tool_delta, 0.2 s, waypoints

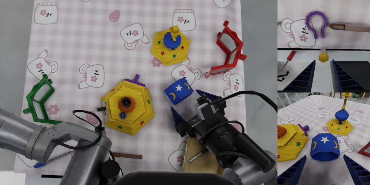R 138 911 174, -48 50 72, 83 1 56, 91. L -101 914 -51, 1 99 -13, 100 -1 -1, 42. Camera 968, 0 98 21, 100 0 0

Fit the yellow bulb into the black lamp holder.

R500500500500500500501 L500499509500500500501
